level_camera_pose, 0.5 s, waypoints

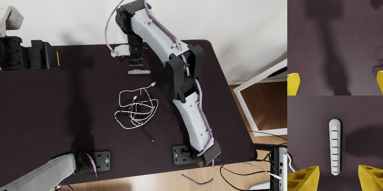R -20 475 366, 0 100 0, -6 0 100, 47. L -284 261 199, -4 90 44, 100 0 9, 94. Camera 553, 3 93 38, 100 -3 0
R495619341500600500494500600047 L429565300496590544600500509094

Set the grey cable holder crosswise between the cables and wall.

R497616340501600499494501600047
